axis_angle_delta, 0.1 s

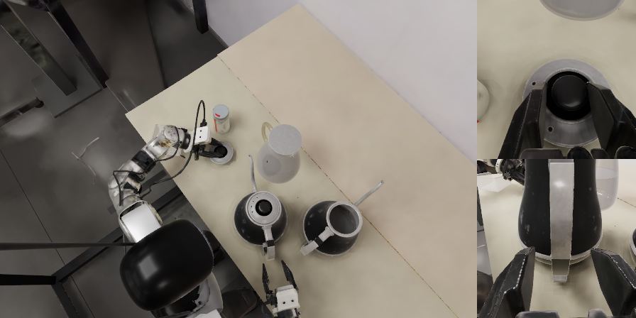R 197 -112 105, 38 90 -21, 92 -40 -1, 45. L 282 263 38, 67 -53 -53, -62 -79 0, 29. Camera 102 -88 996, 21 29 -94, 81 -59 0

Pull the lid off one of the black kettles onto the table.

right gripper: 4.6
left position: -0.6 0.4 -0.7; rotation: 0.28 0.92 0.28 1.6; gripper: 0.0
